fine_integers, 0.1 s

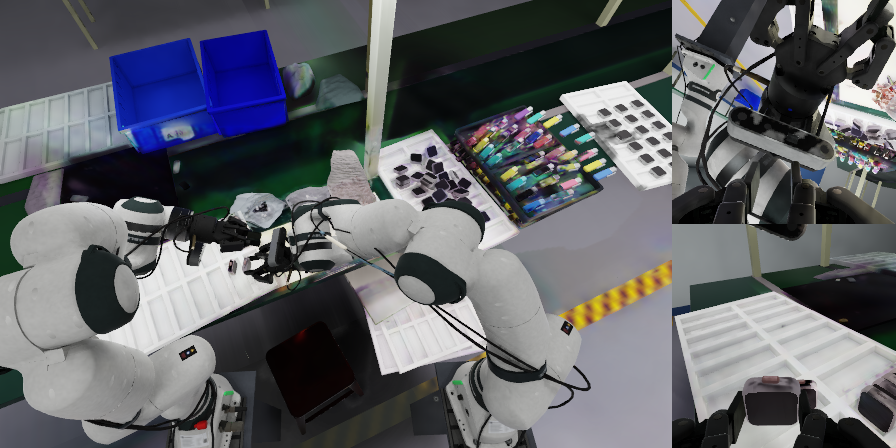R 376 280 115, 6 92 -38, 100 -9 -5, 47. L 381 224 277, -8 -94 -34, 92 6 -39, 30. Camera -104 3 1147, 52 0 -86, -4 -100 -2
37594,28020,11465,-15760,-13990,-10108,4717,38145,22398,27664,12682,17828,-13192,3025

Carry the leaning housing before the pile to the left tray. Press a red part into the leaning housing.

37411,29946,8558,-15747,-14358,-10448,756,36764,24115,30506,12770,18294,-13130,3044
